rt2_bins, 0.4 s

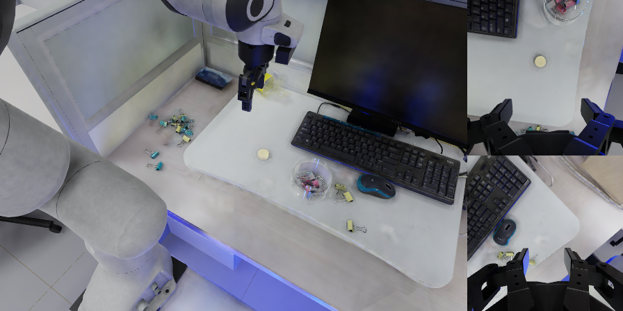R 380 -232 326, 0 0 -100, -73 -68 0, 46. L 406 228 281, 0 0 -100, -99 -13 0, 85. Camera -112 -7 735, 56 31 -76, 48 -87 0

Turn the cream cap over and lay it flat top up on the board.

1 128 128 128 128 128 128 118 128 128 128 128 128 128 0
